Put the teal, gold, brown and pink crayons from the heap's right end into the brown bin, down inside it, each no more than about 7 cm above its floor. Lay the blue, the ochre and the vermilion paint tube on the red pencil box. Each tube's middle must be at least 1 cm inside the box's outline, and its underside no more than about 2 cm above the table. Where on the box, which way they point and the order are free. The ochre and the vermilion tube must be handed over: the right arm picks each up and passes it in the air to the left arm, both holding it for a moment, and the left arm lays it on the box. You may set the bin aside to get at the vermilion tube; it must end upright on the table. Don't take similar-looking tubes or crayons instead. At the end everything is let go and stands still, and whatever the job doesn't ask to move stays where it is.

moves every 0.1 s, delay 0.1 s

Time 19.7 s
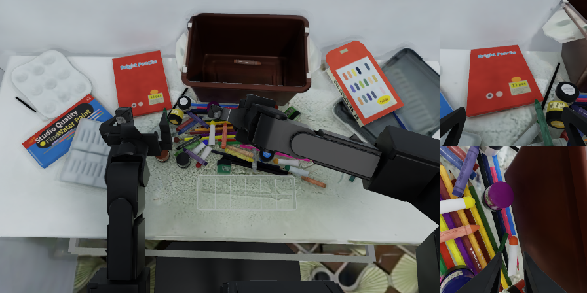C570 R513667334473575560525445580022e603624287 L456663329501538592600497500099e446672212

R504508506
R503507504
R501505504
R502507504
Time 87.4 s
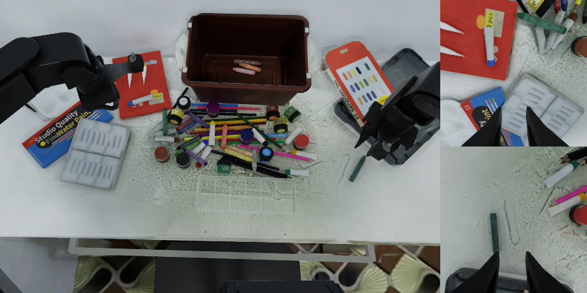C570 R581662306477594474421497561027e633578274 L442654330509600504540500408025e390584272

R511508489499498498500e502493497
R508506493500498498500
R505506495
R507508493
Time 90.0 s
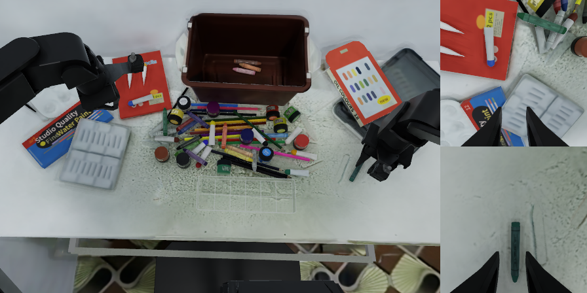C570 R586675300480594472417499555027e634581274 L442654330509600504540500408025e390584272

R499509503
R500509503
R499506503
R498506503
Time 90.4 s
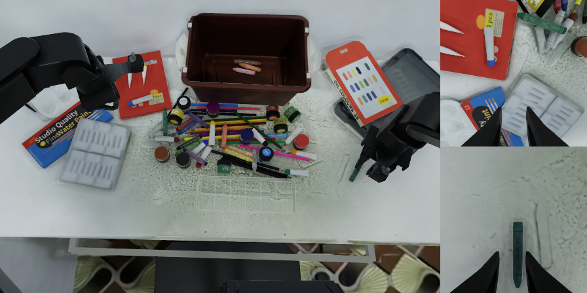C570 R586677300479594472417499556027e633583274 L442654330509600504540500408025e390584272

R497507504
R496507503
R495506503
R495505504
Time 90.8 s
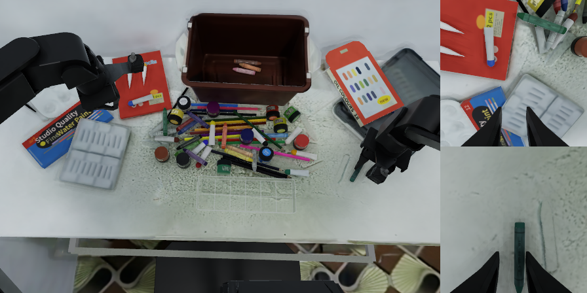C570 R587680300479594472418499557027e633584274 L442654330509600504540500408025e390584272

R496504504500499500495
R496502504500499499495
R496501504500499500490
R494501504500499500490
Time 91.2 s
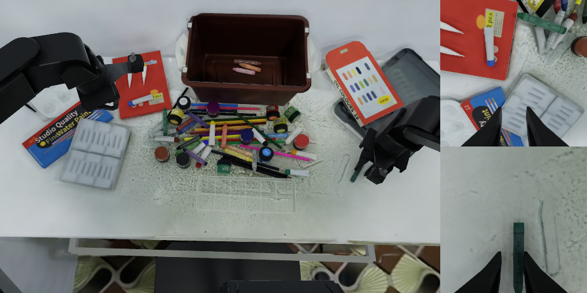C570 R587681300480594472418499557021e633584274 L442654330509600504540500408025e390584272

R495501505500499500490
R493500504500499500493
R495501503500499500495
R495501503501499500495
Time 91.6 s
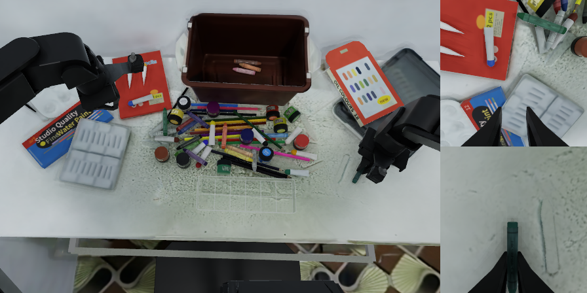C570 R587681300480594471418500557009e633584275 L442654330509600504540500408025e390584272

R495500503501499500495
R495500503501499500495
R496501502500499500505
R496500503
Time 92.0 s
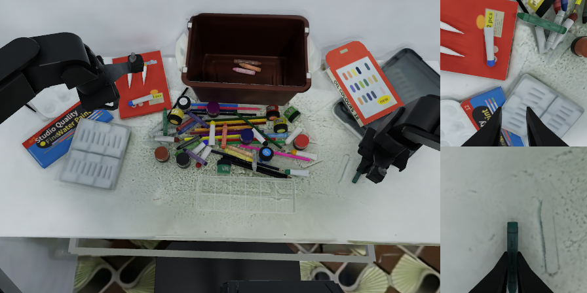C570 R587681300480594471418500557009e633585275 L442654330509600504540500408025e390584272

R495500503
R496500503
R495501503
R495501503
R496500503
R495500503
R495500503
R495501503
R495501503
R496500503
R495500503
R495495503
R495491503
R491479507501501501500
R488469511501504501500
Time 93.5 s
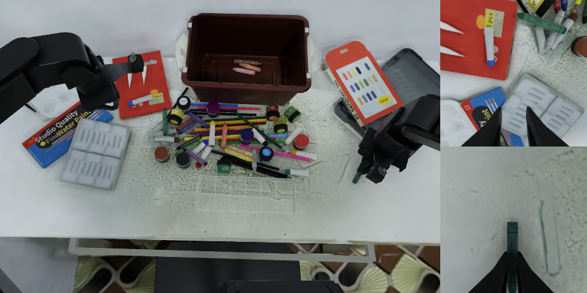C570 R587680300481594470418501557009e633584275 L442654330509600504540500408025e390584272

R478456521503507503500
R472451529504509504500
R466451535505510504500
R463454539504512504500
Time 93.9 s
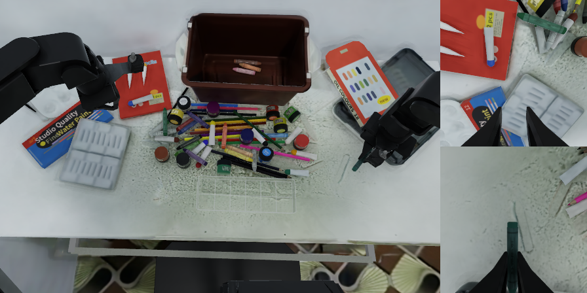C570 R581666305477593473426501567009e632580275 L442654330509600504540500408025e390584272

R464455542504514504500
R467456544505515503500e482481518
R471465540504514503500e480472518
R480472536503513500500
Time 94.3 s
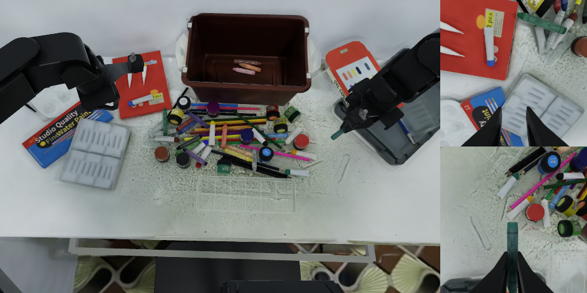C570 R565649320467593483442495581009e627577281 L442654330509600504540500408025e390584272

R486483524501510500500
R485490524502510500500
R476490527502514502500
R474492531502514501500e475482517
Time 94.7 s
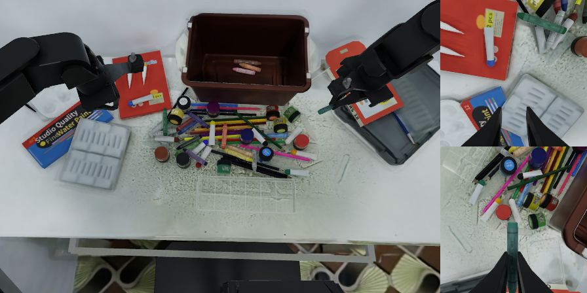C570 R559645327463592488456493590009e621570286 L442654330509600504540500408025e390584272

R475495530501514501500e475487517
R477497530502514500500
R476497529502514501500
R474496528501514502500
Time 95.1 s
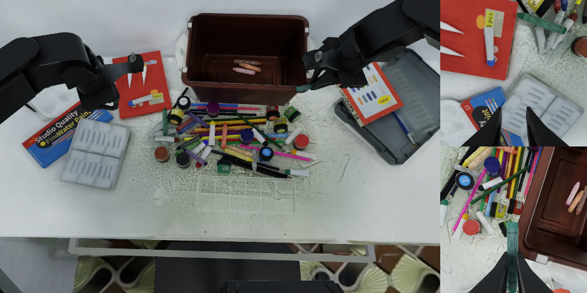C570 R549645339459591498477491597009e612567291 L442654330509600504540500408025e390584272

R473496528502514502500
R473496528502514501500
R473498526501513502500
R472498527501513502500
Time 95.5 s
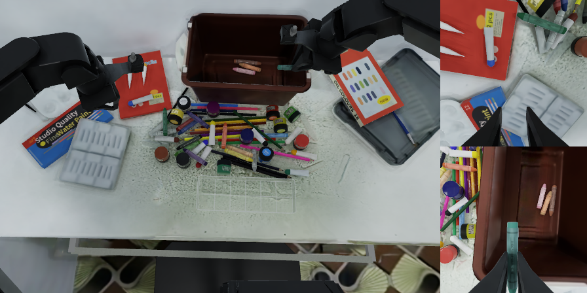C570 R539643352458590511502488599009e604567296 L442654330509600504540500408025e390584272

R472499526501514502500
R472502524501514502500e480513511
R471501523500513503500e480514511
R471504520500510505500
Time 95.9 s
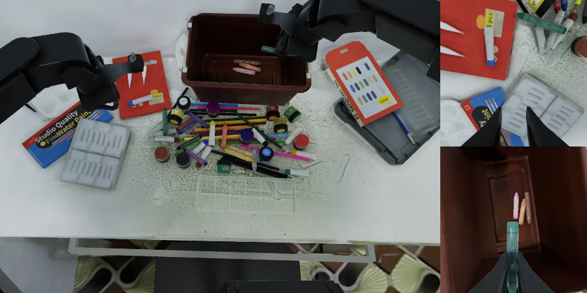C570 R531645360461590520521487597009e597570300 L442654330509600504540500408025e390584272

R475507520501508503500
R481516515500505503500
R484524511500503503500
R489529509
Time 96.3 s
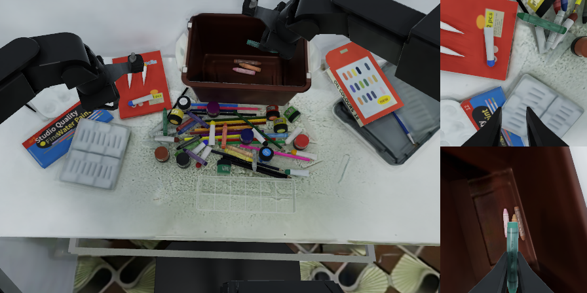C570 R524651367461589524531488594009e590576304 L442654330509600504540500408025e390584272

R492530506
R494517504
R496516503
R496516503
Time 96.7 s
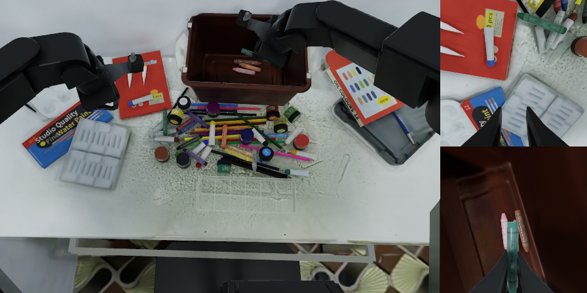C570 R522661369460588525532488594009e585584305 L442654330509600504540500408025e390584272

R496521501e492518501
R495516498e495515501
R493509500
R492502504
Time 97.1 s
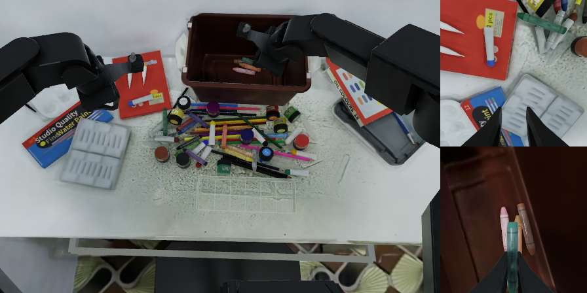C570 R523670368462589524532488594009e584588305 L442654330509600504540500408025e390584272

R492502504
R493503502
R494505500
R494503500
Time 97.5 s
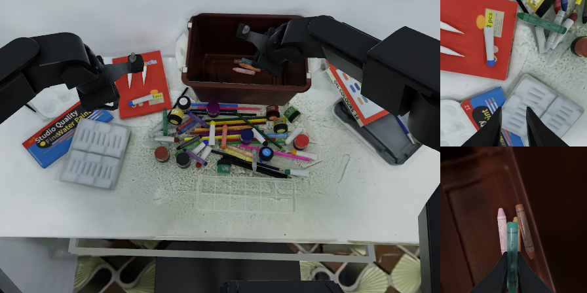C570 R523672369461589525533488594009e582590305 L442654330509600504540500408025e390584272

R493502501
R493503501
R493503501
R493501500500499500519
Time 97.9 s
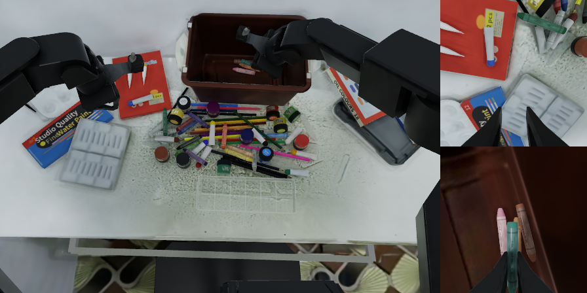C570 R523674369461588525533488594009e581591306 L442654330509600504540500408025e390584272

R494498501500499500519
R494497501500499501513
R494497501
R495497501
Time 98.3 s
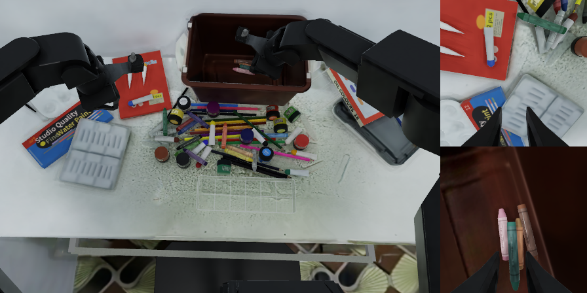C570 R523674369461589525532488594027e581591306 L442654330509600504540500408025e390584272

R495498500
R497498501
R499499501
R500499501
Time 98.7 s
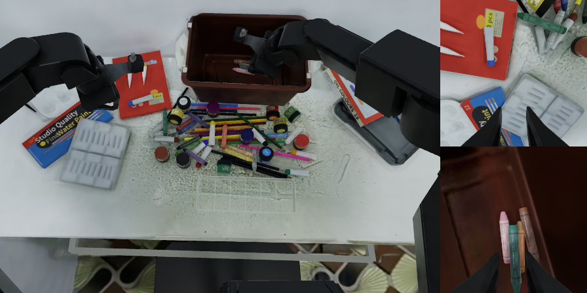C570 R522674369461589525532488594027e580591306 L442654330509600504540500408025e390584272

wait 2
R499493500
R499486500
R500471499
R499454498
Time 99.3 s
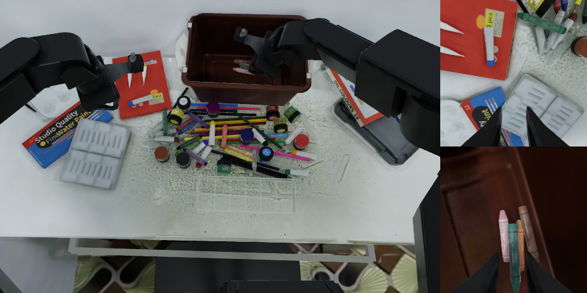C570 R521672368462589523532489594027e582588305 L442654330509600504540500408025e390584272

R505438499
R511435497
R515446489e538477487
R516455483e540484485
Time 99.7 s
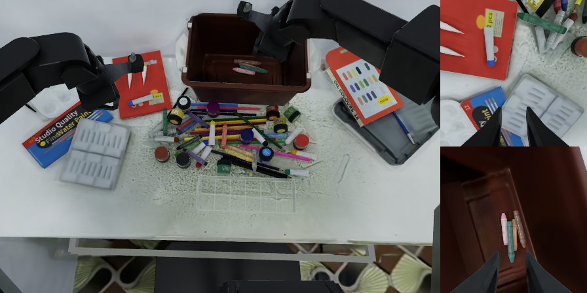C570 R523652368462589524532488594027e589579304 L442654330509600504540500408025e390584272

R517469478
R518482478
R515484481
R508488489
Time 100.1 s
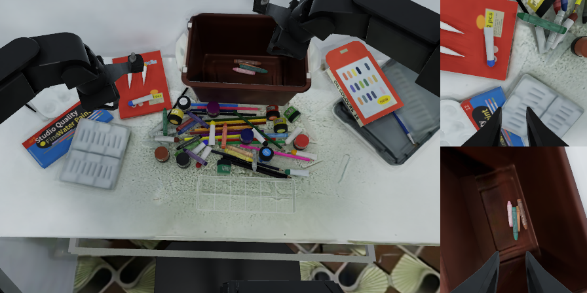C570 R530643361461589524532488594027e600576299 L442654330509600504540500408025e390584272

R507490490
R508491490
R511490490
R511490493
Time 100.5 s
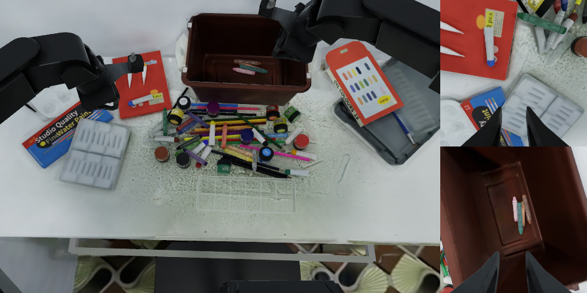C570 R533641358461589524531488594027e605574297 L442654330509600504540500408025e390584272

R508491493
R506492493
R507492493
R508491494
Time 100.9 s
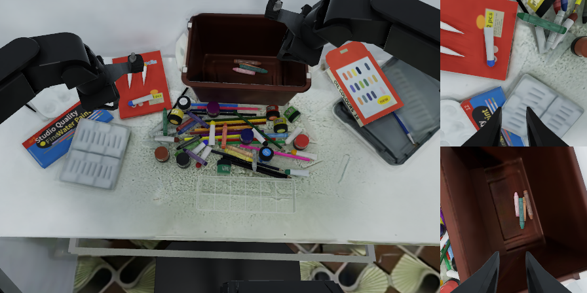C570 R534641356461589524531488594027e608574295 L442654330509600504540500408025e390584272

R508491494
R505492496
R503493497
R503494498
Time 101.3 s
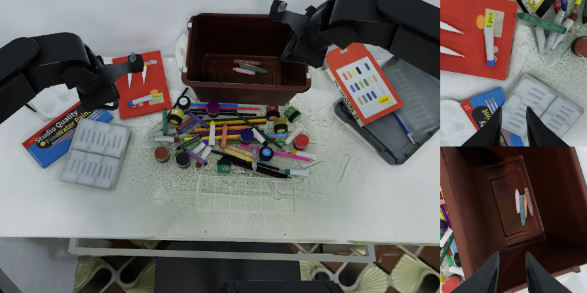C570 R536640355461589524531488594027e609573294 L442654330509600504540500408025e390584272

R503494499
R503494499
R503495499
R501497499
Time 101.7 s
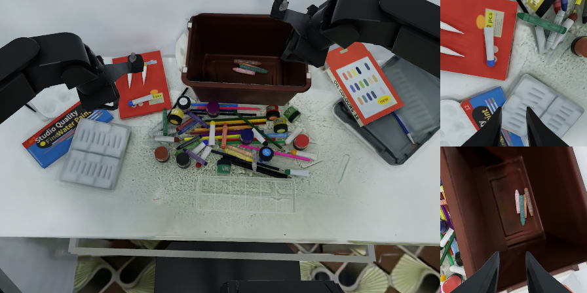C570 R536639354460588524532488594027e610573294 L442654330509600504540500408025e390584272

hold
hold
hold
hold
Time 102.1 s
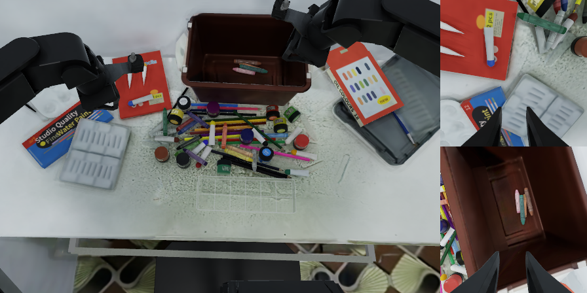C570 R536638354460588524532488594027e610573294 L442654330509600504540500408025e390584272

hold
hold
hold
hold
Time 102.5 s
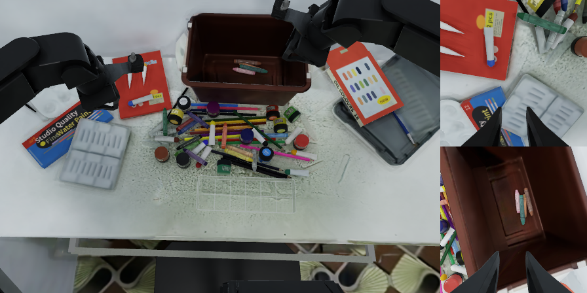C570 R536638354460588524532488594027e610573294 L442654330509600504540500408025e390584272

hold
hold
hold
hold
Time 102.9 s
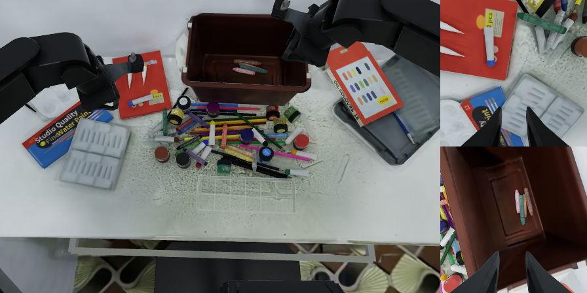C570 R536638354460588524532488594027e610573294 L442654330509600504540500408025e390584272

done
